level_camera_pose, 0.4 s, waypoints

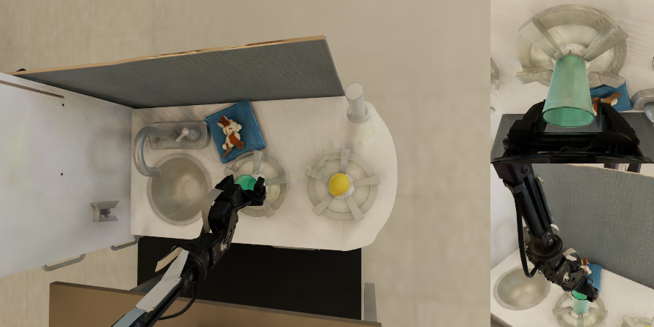R -218 655 -21, 5 83 56, -100 1 7, 56. Camera 732, -31 95 2, 95 31 0
R446664245505583556400501507056

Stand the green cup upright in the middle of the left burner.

R444654239505583556400501507056
